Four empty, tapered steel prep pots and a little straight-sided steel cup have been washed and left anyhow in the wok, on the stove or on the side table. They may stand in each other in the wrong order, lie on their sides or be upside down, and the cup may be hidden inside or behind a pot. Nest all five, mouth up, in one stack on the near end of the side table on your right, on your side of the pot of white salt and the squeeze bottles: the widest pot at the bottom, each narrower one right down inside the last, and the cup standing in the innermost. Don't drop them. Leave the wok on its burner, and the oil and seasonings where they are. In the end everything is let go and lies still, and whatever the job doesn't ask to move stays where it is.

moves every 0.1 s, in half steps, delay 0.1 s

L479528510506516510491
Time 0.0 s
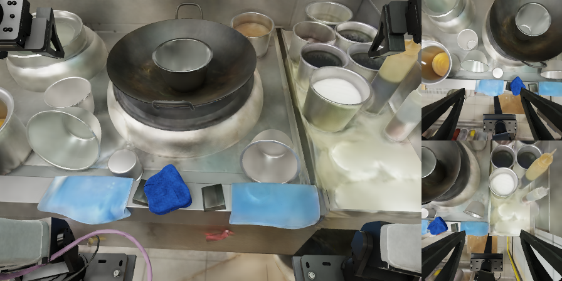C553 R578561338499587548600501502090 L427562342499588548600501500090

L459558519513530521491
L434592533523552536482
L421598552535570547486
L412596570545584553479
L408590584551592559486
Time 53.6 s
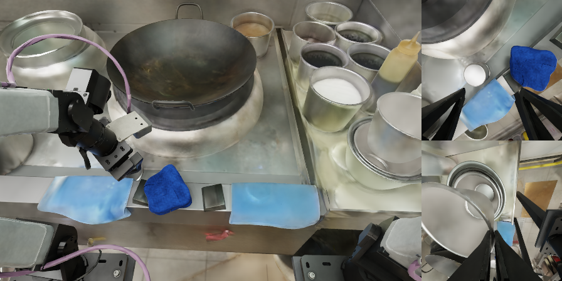C553 R604597323501598519488519403006 L449630337513594531578510438089

R520476517510512494495 L426592542480382488500
R520476517512512495495 L433574539484396493500
R520476517512510495495 L442558534486412496500
R517480517510508494495 L458538512488440502500
R512488511507506496495 L468528490487462506500
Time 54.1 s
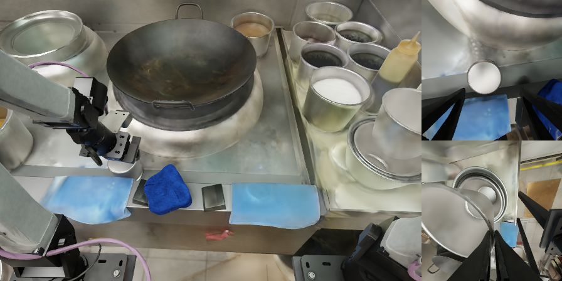C553 R606595324503597522485523404006 L441642348507595531599496488089

R504494505 L475524474485476507500
R501496502 L474526467482484510500
R500496500 L476526465482486510500
R500496500 L476528463481488511500
R498496501 L477526464482490510500
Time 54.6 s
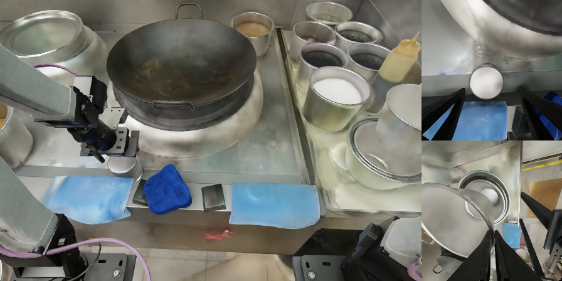C553 R607595325504597523483524404006 L440643349505595532600496495089

R498496501 L484520469484494509500
L490512477488496505500
L495506485494498502500
L499504493
L500502497
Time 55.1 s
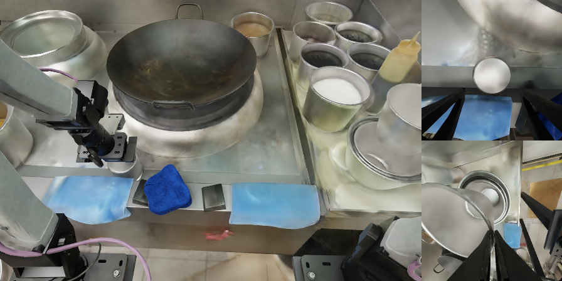C553 R607595325504597524483524405006 L438645345501597526600499499089

L502502496
hold
hold
hold
hold
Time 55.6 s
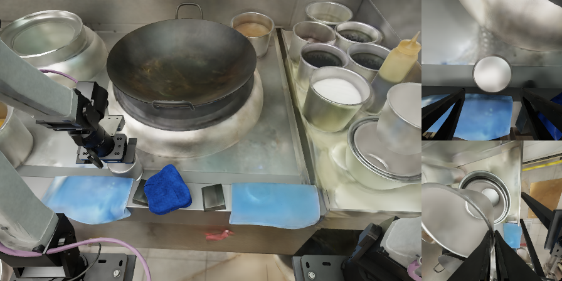C553 R607595325504597524483525405006 L438645344501597525600499499089

L501498504
L501498504
L501498504
L501498504
R500528500 L500518503
R500554500 L500536503
R500596500 L500552503
R497624497497500500495 L500556506
R501634502 L500544521
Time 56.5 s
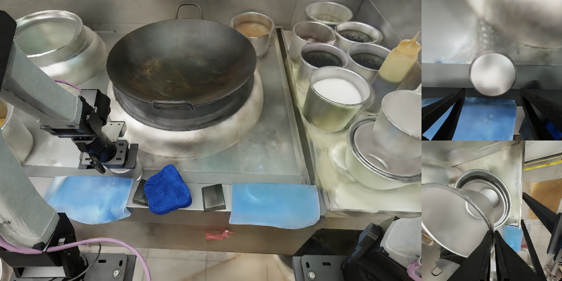C553 R606605324504597524483524404006 L438652343501597523600499499089

R508634509 L501534528
R513602512503502495495 L500526534506502500500
R513572512503502495495 L501520541506502500500
R512542511503502495495 L499512543506502500500
R508532506 L500510537506502500500
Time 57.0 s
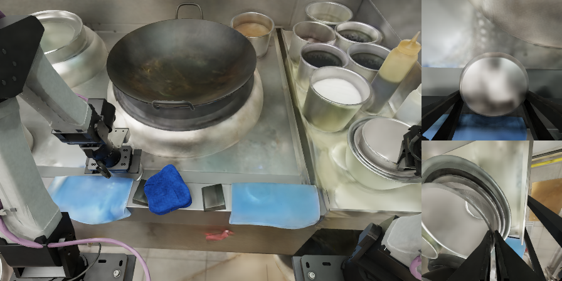C553 R607621325505597525483526405006 L438659346501597523600499499089

R500532497 L501504523
R496530493 L500502516
R496526493496502501514 L500500513503502500486
R496524493496502501508 L500500513503502500486
R496524493496502501506 L500500513503502500491
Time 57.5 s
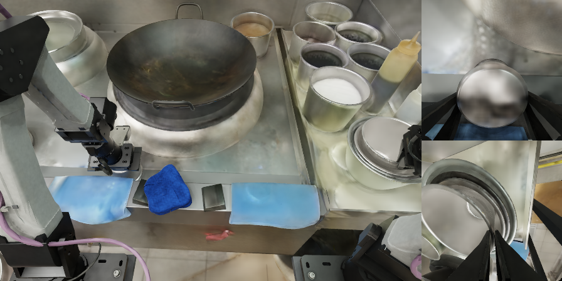C553 R608622326507596527484528405016 L438660348501597524600499499085

R492526488494502502500 L500500513503502500491
R494522490494500502500 L501500510503502500491
R495516494 L501500507
R496510495 L501500504
R495506494 L501500504
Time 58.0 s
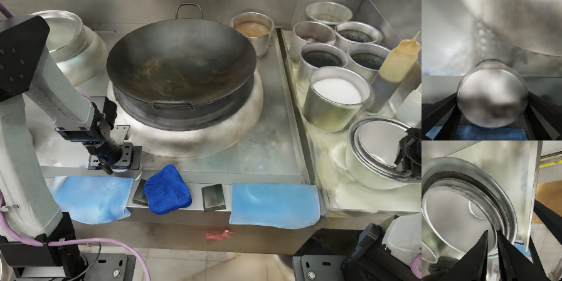C553 R607625326506596526483527405014 L438660349501597524600500499085

R495504494 L501500504
R495504494
R495504494
R498502494
R498502494
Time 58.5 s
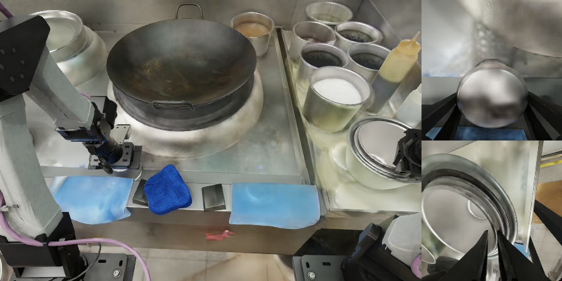C553 R607625326505597525483526405014 L438660349501597525600500498085

R498502494
R498502494
R498502494
R498502494
R499502496
hold
R499474490 L500470500
R497448484 L500438500
R473416484507492505500 L500392500
R451394486518482508500 L500354503
R411392500535464520508 L502340496
R376398512550448531508 L503346476492500499490
R349406521558436540511 L529376438485500479490
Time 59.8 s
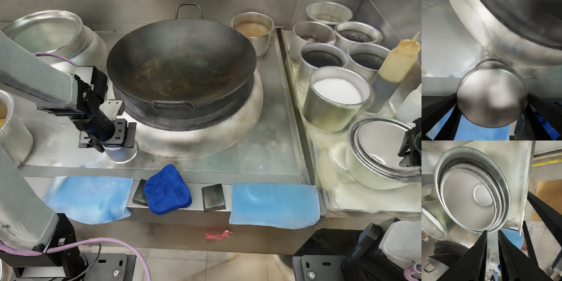C553 R597609323497593536492536407021 L438634355501595533600500498085

R335410525563430543507 L554398409482500460490
R325412526566426546511 L592414390480502433490
R322410526569424547507 L620418385483500415490
R325402526572426547510 L641414390484500401490
R329396525574428547507 L651406397483500394490
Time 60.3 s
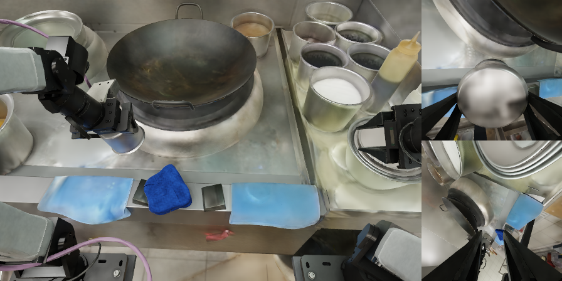C553 R567595326455570556515567427037 L452616342533590530594467496085

R336390527574430547507 L656392412485502390490
R345386528576432549500 L657382419488502387490
R360386527573440545500 L653380430489504388490
R376388527569446544500 L645376448492504392490
R390386525568452539500 L624380479493502403490
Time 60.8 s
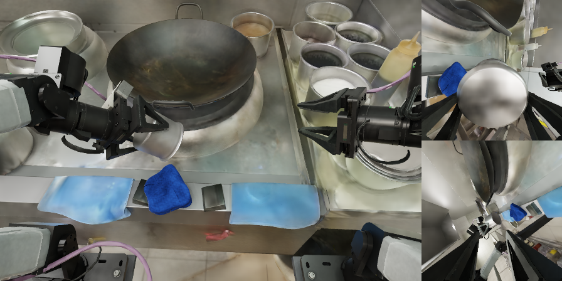C553 R537584329419534547516591462043 L478600329578556527558419500084

R400384525565454536500 L605384503497502413490
R412390520563458533500 L586388521500502423490
R421396515560462530500 L577390529506502430490
R450412503551474522500 L570392535508502435490
R474422494543484516500 L564392538513502439490
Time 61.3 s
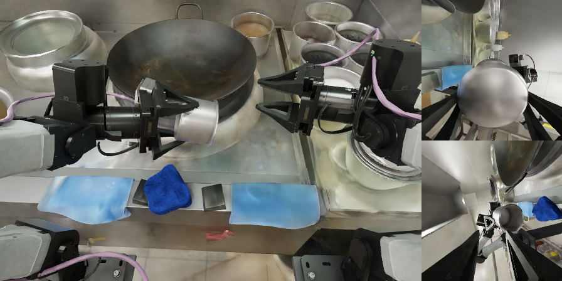C553 R520575334405509531505599485043 L496590332594522525520402509085

R491438489535492510500 L541402526516500454490
R495458488524492506500 L519418513520498467490
R495470488518492503500 L503428500519498479490
R495474488515494503500 L500450497515500487490
R497478490514496501500 L499466496511500491490
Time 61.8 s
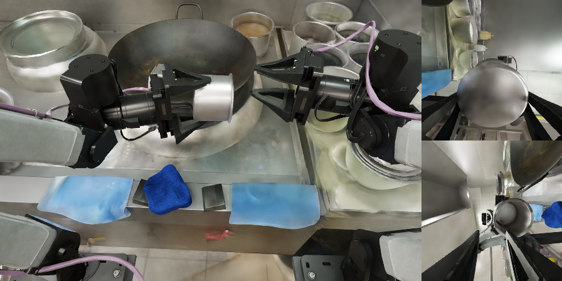C553 R519569333405503530501600495043 L501581336597505525503400506084

R499482493511496501500 L499472496510500494490
R499488496508498501500 L499476496509500495490
R500494500 L500484494506500498490
L499490496
L500498497
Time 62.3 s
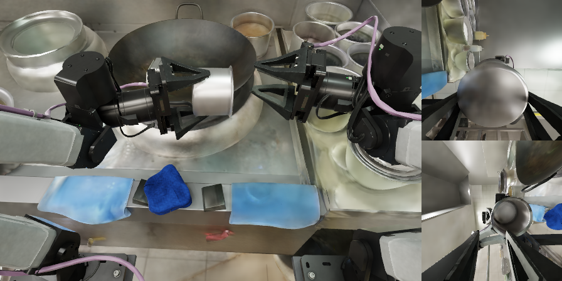C553 R519567332404500528501600500043 L501578335597500525500400501084

hold
L502504499
L502504499
L502504499
L499504498
L500504500
L500504500
L500504500
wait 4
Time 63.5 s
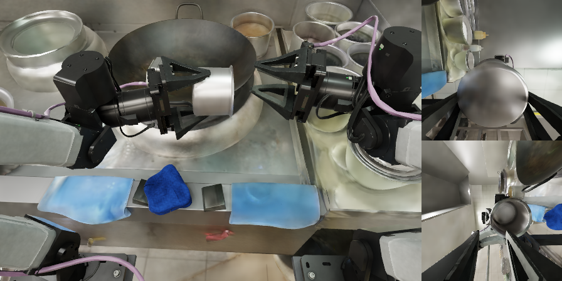C553 R519567332404500528501600501043 L501578335597501525500400502084

hold
hold
R475498505498494501495
R452496512500490503495
R433494517500486503500
R433488523501490504500
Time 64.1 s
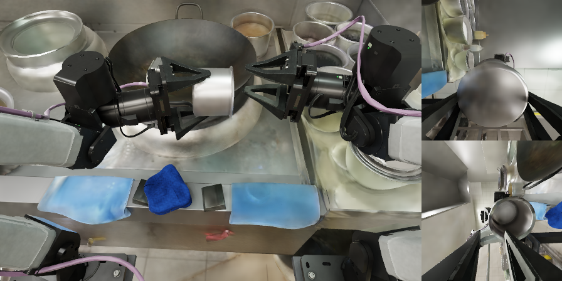C553 R512568332402501521501600498039 L501578335597501525501400502084

R454482521504498505500
R473482518504504505500
R490486513504506505500
R495490512501504504500
R498492510500504503461
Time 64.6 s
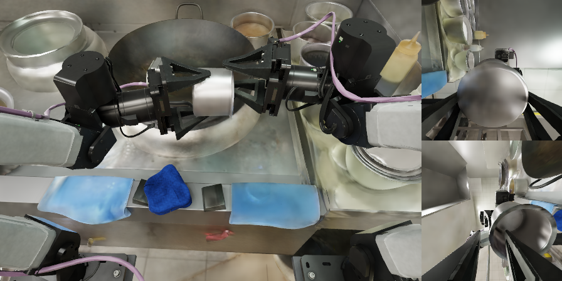C553 R506567334402500519500600500039 L501578335597501525501400502084

R498492507500502503461
R497492505501502502484
R497492505495502504493 L498504501
R497494505493502504493 L498504501
R498494504493502504494 L498504501
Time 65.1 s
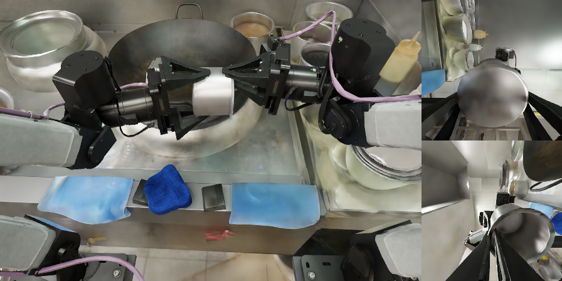C553 R506567335402500519500600504007 L501577335597500525500400504084

R498494504493502504494 L498504501
R498494504493502504494 L498504501
R498494504493502504494 L500504500
R500494503493502501494 L500504500
R500494503493502501494 L500504500
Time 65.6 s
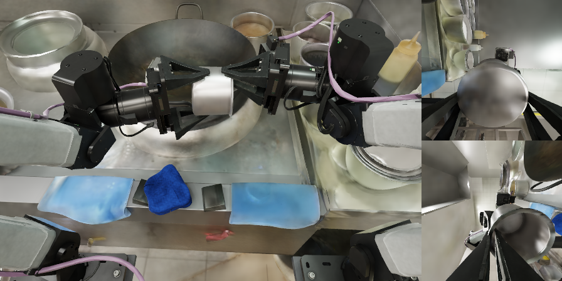C553 R506567335402499519500600503007 L501577335597500525499400504084

R500494503494502502494 L500504500
R500496503496502501494 L500504500
R500496503 L501504502
R501496502 L501504502507500502490
R501496502 L501504502507500502490
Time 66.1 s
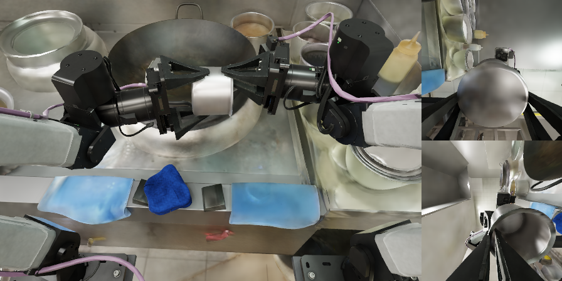C553 R506567335402499519499600502007 L501577335597500525499400505084

R501496502 L501504502507500502490
R501496502 L501504502507500502490
R501496502 L501504502508500503490
R501496502 L501504502508500503490
R501496502 L501504502510500502514
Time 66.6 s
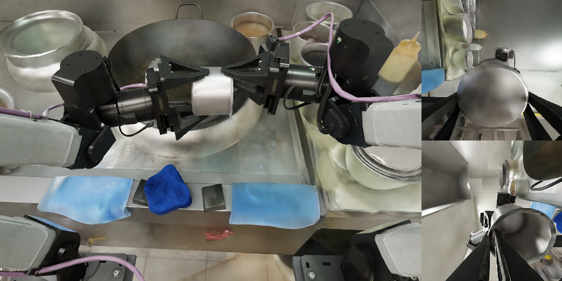C553 R506567335402499519499600501007 L501577335597500525499400506084

R501496502 L501504502510500502506
R502500499504500499495 L501504502507500502500
R502506493520498496495 L502508499492500499500
R502506490525496495495 L502508499486502499500
R502506490526496496495 L502508499485502497500
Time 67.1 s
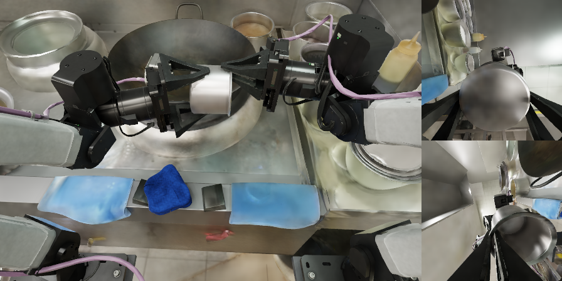C553 R506566337402500522497599489006 L501577335596500526501400495089

R501506489526496496495 L502508499485500497500
R501504489525494495495 L502506499486500499500
R525504492522496495495 L475504498489500499500
R550504494517496496495 L449502496493500501500
R573512496518494487495 L436500496496498511500
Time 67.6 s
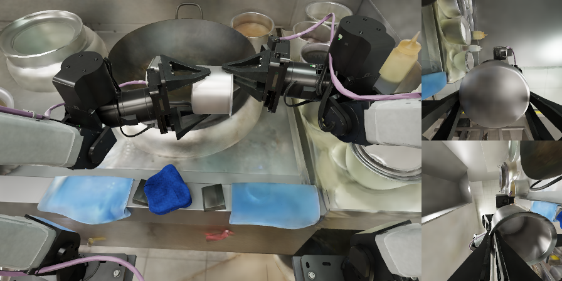C553 R509566336402500521499600496006 L499578335597500526500400500089

R581518494523490478495 L437498494500498521500
R569526488522486473495 L448494489503502529500
R555528484516484473495 L451492492507504533500
R541538481509484474495 L455500494505502540500
R537544476503484476495 L460510490504502544500
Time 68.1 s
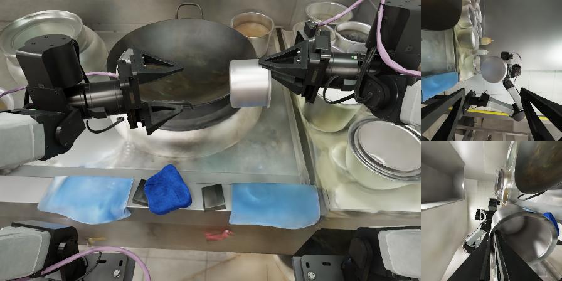C553 R524565339403510523513598515006 L487576337594515531515401500089

R536548472502484477495 L456512485504500557500
R541552471500484476495 L446512486507498567500
R551550464505484472495 L429512487510494586500
R560546462511482467495 L417520486509492600500
R591554459518480450495 L408528484507490610500
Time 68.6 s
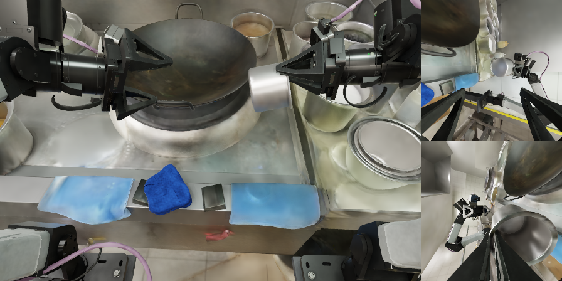C553 R533571341406525522530592525006 L478573338580547536552415495089

R614562455525476437495 L399530484505488614500
R637568451526470423495 L408526484505490601500
R645570445522464415495 L416518488505492585500
R642570444511458414495 L435512492503494558500
R643572446500460413495 L455504496503496537500
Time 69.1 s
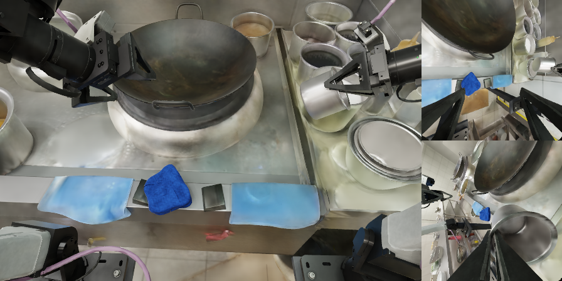C553 R563582342428564528568555548006 L465576337542581541589455497089

R647574451488462413495 L472498498504498520500
R650576454483466412495 L484490500506500513500
R652578459480470412495 L490486501506502508500
R653578464480472415495 L493484501507502505500
R612582468481478437495 L494484502505502503500
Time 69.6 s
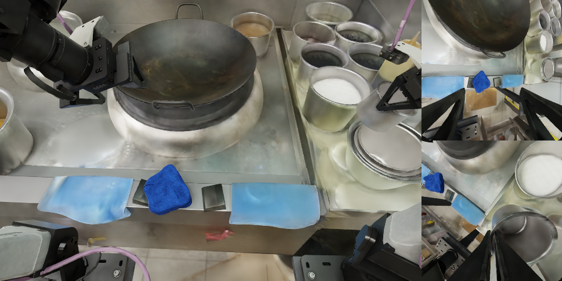C553 R594594340474594523580507560006 L462578336535584541593462498089

R569592467479484463495 L497486503
R525574468479488484495 L498492501
R505548472480492496495
R496526474484494503495
R489522472484494506495
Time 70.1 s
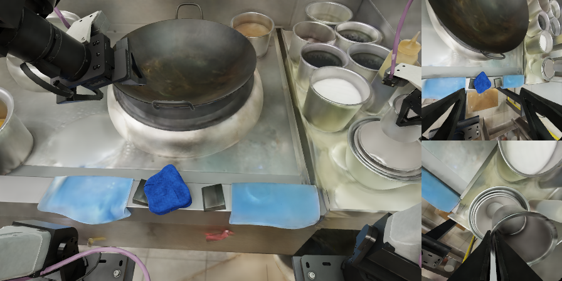C553 R604602339493598520578493563006 L462576336535584542593463497089

R483522467482494510495
R481522466481494511495
R481522469482496510495
R482518470484498509495
R485510476488500508495
